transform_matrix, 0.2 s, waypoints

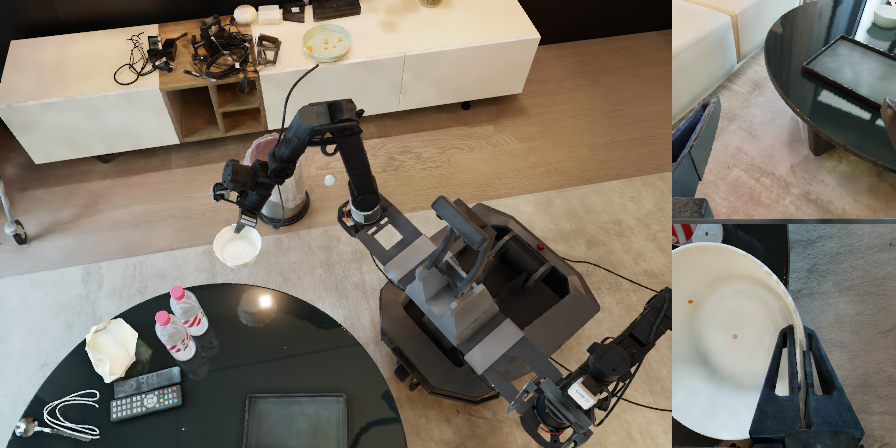R 310 -457 179, 55 -9 -83, -55 -79 -28, 3. L 134 323 275, 98 0 -17, 1 -100 5, 100. Camera 553 261 1278, -34 -44 -83, -79 61 0
right matrix: 0.632 -0.546 0.550 0.310 -0.608 -0.789 -0.086 -0.457 0.481 -0.280 -0.831 0.179; gripper: 0.003
left matrix: 0.174 0.007 0.985 0.134 0.048 -0.999 -0.002 0.323 0.984 0.048 -0.174 0.275; gripper: 0.100

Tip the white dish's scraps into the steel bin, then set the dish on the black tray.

right matrix: 0.766 -0.329 0.552 0.368 -0.428 -0.902 0.056 -0.350 0.480 -0.279 -0.832 0.179; gripper: 0.000
